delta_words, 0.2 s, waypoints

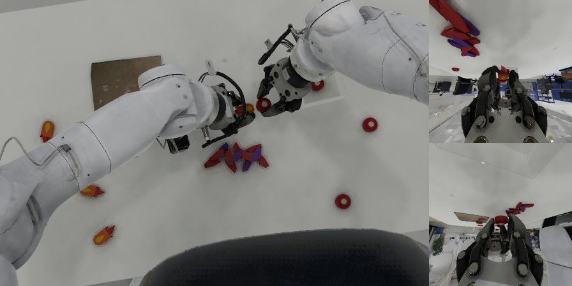R 101 1011 257, -39 89 -24, 52 0 -86, 28. L 50 1016 242, 48 86 14, -29 0 96, 21. Camera 1088, 0 98 17, 100 0 0

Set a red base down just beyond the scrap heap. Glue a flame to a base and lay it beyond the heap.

R right 0 tipaway 0 close 28 L right 6 up 2 away 3 tipaway 0 close 21
